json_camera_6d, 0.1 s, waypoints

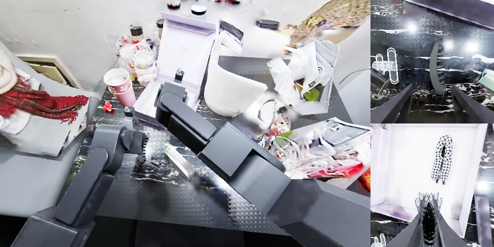R -55 -64 620, -12 9 99, 95 29 9, 19. L -177 72 573, 2 23 97, 100 9 -4, 54. Base. Camera 614, 0 -50 -87
{"right": {"position": [-0.055, -0.064, 0.620], "rotation": [0.279, -0.953, 0.119, 0.953, 0.290, 0.090], "gripper": 0.019}, "left": {"position": [-0.177, 0.072, 0.573], "rotation": [0.097, -0.969, 0.229, 0.995, 0.089, -0.044], "gripper": 0.054}, "base": [0.000, 0.000, 0.000]}

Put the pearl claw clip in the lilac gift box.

{"right": {"position": [-0.057, -0.067, 0.635], "rotation": [0.267, -0.953, 0.145, 0.953, 0.283, 0.108], "gripper": 0.012}, "left": {"position": [-0.177, 0.072, 0.573], "rotation": [0.093, -0.969, 0.230, 0.996, 0.087, -0.034], "gripper": 0.054}, "base": [0.000, 0.000, 0.001]}
